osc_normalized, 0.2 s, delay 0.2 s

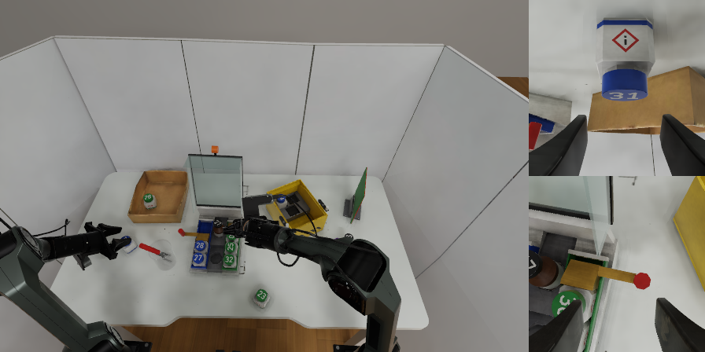R 358 -5 149, 57 15 -81, 19 -98 -5, 51. L 347 415 79, 57 -50 -65, 67 74 1, 53. Camera -103 -45 923, 65 -1 -76, 1 -100 2

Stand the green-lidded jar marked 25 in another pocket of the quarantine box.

[-0.068, 0.078, -0.016, 0.004, -0.020, -0.073, -0.05, 0.003, -0.001, 0.000, 0.000, 0.000, 0.000, -0.09]
